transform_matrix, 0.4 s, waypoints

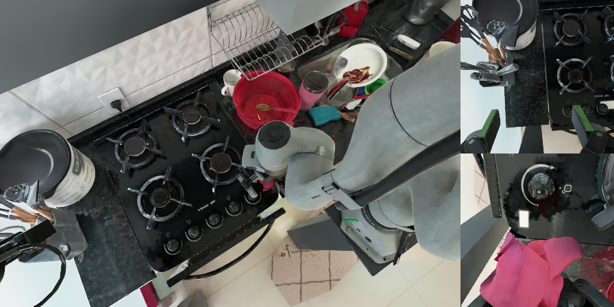R 255 -221 88, -9 -14 -99, 99 9 -10, 22. L 346 336 430, 44 -1 -90, -2 -100 0, 85. Camera 139 24 904, 30 -18 -93, -52 -86 0
right matrix: -0.099 0.991 -0.088 0.255 0.986 0.086 -0.140 -0.221 -0.131 -0.101 -0.986 0.088; gripper: 0.022
left matrix: 0.895 -0.019 0.445 0.346 -0.017 -1.000 -0.008 0.336 0.445 -0.001 -0.896 0.430; gripper: 0.085

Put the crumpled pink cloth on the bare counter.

right matrix: -0.145 0.986 -0.083 0.274 0.980 0.132 -0.145 -0.326 -0.132 -0.102 -0.986 0.068; gripper: 0.000
